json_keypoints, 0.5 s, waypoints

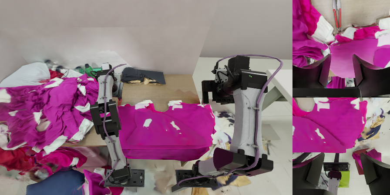R 276 -241 315, 50 -1 -87, 0 -100 0, 87. L 430 279 148, 35 -3 -93, -10 -100 0, 52. Camera -108 70 822, 63 1 -78, 1 -100 -1
{"right": {"points": [215.5, -240.4, 418.6, 275.8, -187.7, 314.4, 275.3, -294.7, 314.9]}, "left": {"points": [387.1, 282.3, 260.0, 426.1, 243.0, 147.7, 433.0, 314.4, 148.0]}}

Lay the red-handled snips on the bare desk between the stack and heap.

{"left": {"points": [443.0, 294.0, 199.3, 480.2, 253.0, 87.5, 490.7, 320.4, 87.1]}}
